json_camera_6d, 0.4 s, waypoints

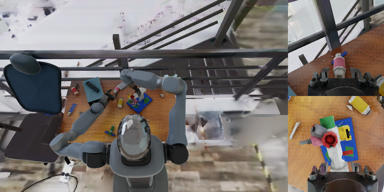R -44 -30 1381, 23 34 91, -54 -74 41, 58. L -267 -44 1540, 31 -49 82, 85 52 -1, 55. Camera 1370, 0 -48 -88
{"right": {"position": [-0.044, -0.030, 1.381], "rotation": [-0.810, 0.587, -0.013, -0.539, -0.736, 0.410], "gripper": 0.058}, "left": {"position": [-0.267, -0.044, 1.540], "rotation": [0.423, -0.699, -0.577, 0.852, 0.524, -0.011], "gripper": 0.055}}

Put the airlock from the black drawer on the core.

{"right": {"position": [-0.050, -0.040, 1.355], "rotation": [-0.809, 0.588, -0.011, -0.540, -0.736, 0.408], "gripper": 0.058}, "left": {"position": [-0.256, -0.062, 1.572], "rotation": [0.427, -0.701, -0.571, 0.854, 0.521, -0.001], "gripper": 0.056}}
